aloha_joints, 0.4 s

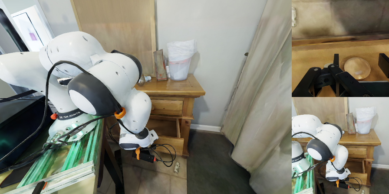R joints -46 83 12 -122 -30 199 -70, 341 -35 -389, 13 36 -92, -83 55 10, 65. Camera 247 -493 299, 24 86 -46, 94 -32 -10
[-0.806, 1.448, 0.202, -2.126, -0.523, 3.471, -1.230, 0.75]

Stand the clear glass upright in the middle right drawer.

[-0.492, 1.028, 0.119, -2.470, -0.263, 3.495, -1.093, 0.80]
